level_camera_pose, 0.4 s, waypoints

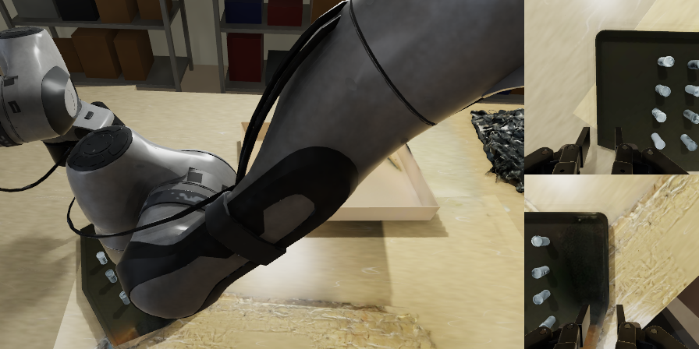R -159 607 302, 2 100 3, 64 1 -77, 31. L -349 605 527, 2 100 -4, 64 -5 -77, 30. Camera 706, 0 72 70, 100 0 0
R460652325502600503564501423031 L413651382502600496564495423030

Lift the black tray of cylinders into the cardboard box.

R462671326499600502564502423031 L414671385501600498564498424031
